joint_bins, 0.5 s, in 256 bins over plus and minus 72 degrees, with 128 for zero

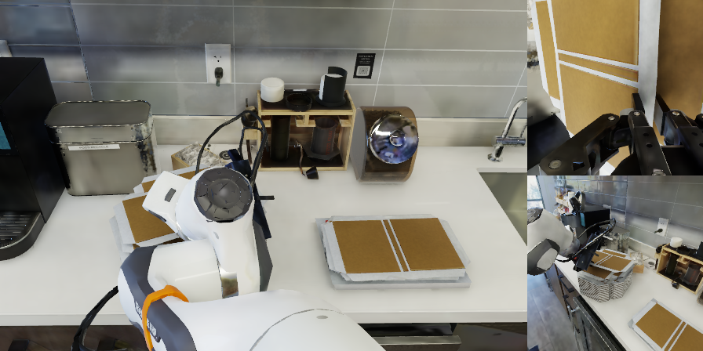R joints -131 51 104 -156 -56 160 -96, 486 -72 174, 59 26 -77, -70 -32 -64, 15. Camera -106 -212 777, 79 1 -62, 3 -100 2

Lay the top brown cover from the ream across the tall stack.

128 128 128 128 127 128 128 2
